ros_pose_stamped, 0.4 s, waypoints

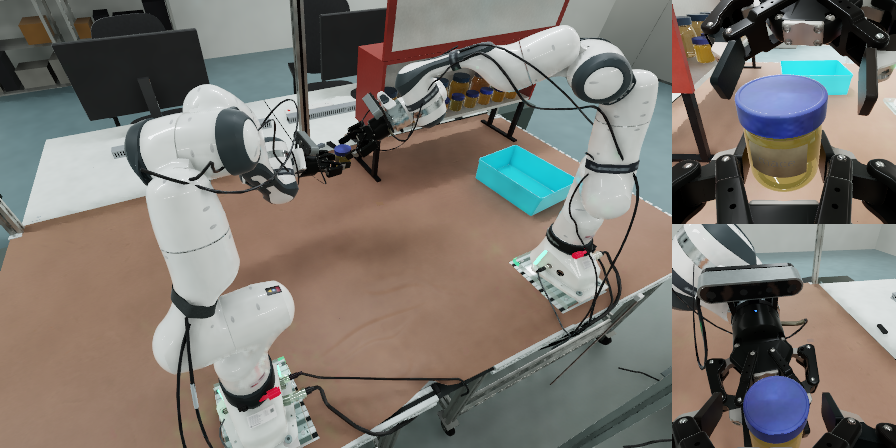R 491 48 338, 17 85 -49, 98 -20 -1, 88. L 493 40 296, 3 -98 -19, -100 -4 0, 53. Camera -399 491 950, 66 -31 -69, -42 -91 1
right_pose: {position: {x: 0.4909, y: 0.0479, z: 0.3385}, orientation: {x: -0.670, y: -0.544, z: -0.390, w: 0.321}}
right_gripper: {position: 0.0882}
left_pose: {position: {x: 0.4930, y: 0.0404, z: 0.2958}, orientation: {x: 0.555, y: -0.536, z: 0.458, w: 0.442}}
left_gripper: {position: 0.0526}

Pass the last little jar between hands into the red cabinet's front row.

right_pose: {position: {x: 0.4955, y: 0.0533, z: 0.3343}, orientation: {x: -0.678, y: -0.539, z: -0.383, w: 0.321}}
right_gripper: {position: 0.0842}
left_pose: {position: {x: 0.4933, y: 0.0407, z: 0.2957}, orientation: {x: 0.555, y: -0.536, z: 0.458, w: 0.442}}
left_gripper: {position: 0.0118}
